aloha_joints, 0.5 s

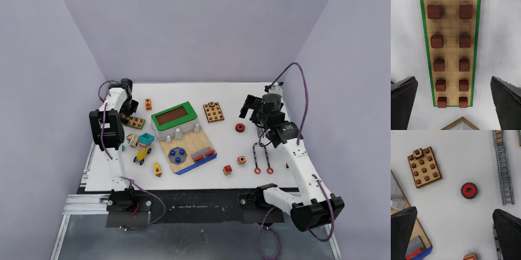R joints 13 63 66 -36 13 21, 321 -252 271, 86 -2 -50, -14 -97 -19, 90. L joints 5 128 108 -62 -21 -68, 446 364 51, 9 36 -93, 96 -27 -1, 90. Camera -173 14 950, 51 -2 -86, -1 -100 1
[0.085, 2.232, 1.879, -1.082, -0.363, -1.195, 1.00, 0.232, 1.097, 1.155, -0.620, 0.221, 0.366, 0.99]

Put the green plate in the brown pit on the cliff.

[0.090, 2.242, 1.803, -0.991, -0.363, -1.188, 1.00, 0.232, 1.097, 1.155, -0.620, 0.221, 0.366, 0.99]
